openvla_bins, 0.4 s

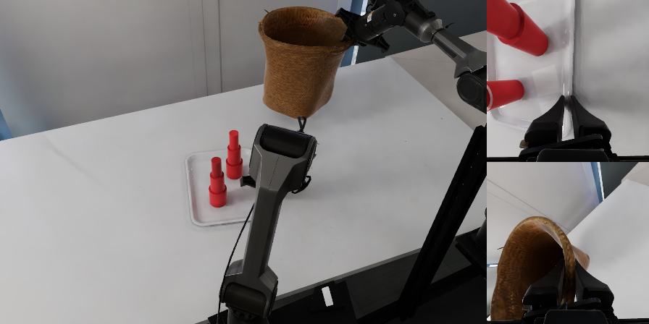R 283 -332 1293, -33 7 94, 81 52 25, 16. L 54 86 1230, -30 48 82, 95 8 30, 14. Camera 941, 0 -71 -70

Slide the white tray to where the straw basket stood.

128 128 128 128 128 128 0 136 126 126 128 135 136 0
